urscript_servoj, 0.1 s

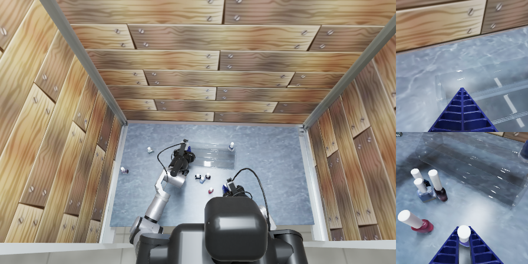R joints 15 -19 27 -130 -8 49 -93, 322 -75 70, 69 40 -60, 50 -87 0, 16. L joints -22 21 -18 -92 13 39 77, 546 126 86, 81 -27 -51, -32 -95 0, 0. Camera 34 55 1302, 45 1 -89, -1 -100 -2
servoj([0.2621, -0.3324, 0.4725, -2.2636, -0.1407, 0.8502, -1.6189]) # right
rq_move(216) # right
servoj([-0.3786, 0.3752, -0.3211, -1.6072, 0.2192, 0.6814, 1.3490]) # left
rq_move(255) # left

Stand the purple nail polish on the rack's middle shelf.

servoj([0.2387, -0.3215, 0.4517, -2.3500, -0.1386, 0.9466, -1.5992]) # right
rq_move(255) # right
servoj([-0.3781, 0.3773, -0.3227, -1.6032, 0.2239, 0.6873, 1.3494]) # left
